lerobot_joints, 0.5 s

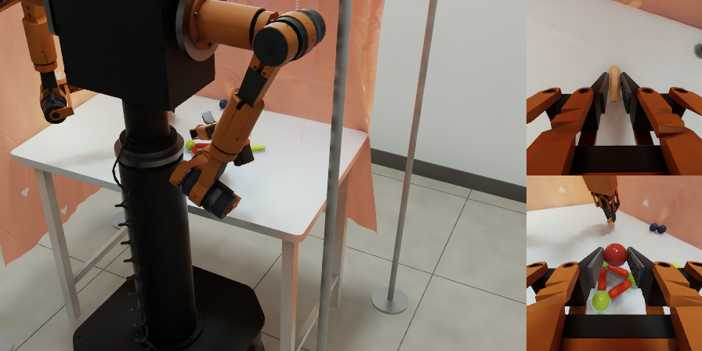R joints 84 -113 -92 -79 42 43 -89, 375 102 89, 56 69 -46, 80 -59 8, 34. L joints -95 -85 133 -99 23 87 -67, 533 332 36, 49 23 -84, 43 -91 0, 17. Camera -1054 -867 1056, 74 39 -55, 47 -88 0
{"right_j1.pos": 83.9, "right_j2.pos": -113.5, "right_j3.pos": -91.7, "right_j4.pos": -78.9, "right_j5.pos": 41.9, "right_j6.pos": 43.1, "right_j7.pos": -89.0, "right_grip.pos": 46, "left_j1.pos": -95.5, "left_j2.pos": -85.0, "left_j3.pos": 133.2, "left_j4.pos": -98.6, "left_j5.pos": 23.0, "left_j6.pos": 86.9, "left_j7.pos": -67.4, "left_grip.pos": 23}

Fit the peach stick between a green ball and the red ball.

{"right_j1.pos": 83.9, "right_j2.pos": -113.5, "right_j3.pos": -91.7, "right_j4.pos": -78.9, "right_j5.pos": 41.9, "right_j6.pos": 43.1, "right_j7.pos": -89.0, "right_grip.pos": 39, "left_j1.pos": -95.7, "left_j2.pos": -85.3, "left_j3.pos": 134.3, "left_j4.pos": -103.7, "left_j5.pos": 23.2, "left_j6.pos": 92.3, "left_j7.pos": -65.8, "left_grip.pos": 16}
